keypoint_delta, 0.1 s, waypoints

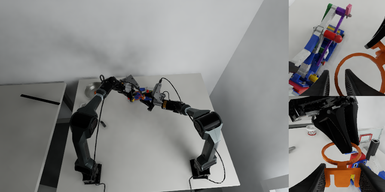R -7 848 568, -87 28 40, 38 -12 91, 43. L -72 847 608, 55 78 31, 51 -1 -86, 23. Camera 1029, 0 82 57, 100 1 0

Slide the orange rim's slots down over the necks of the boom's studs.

R500500501517495539484506459 L501499501498500507503499499
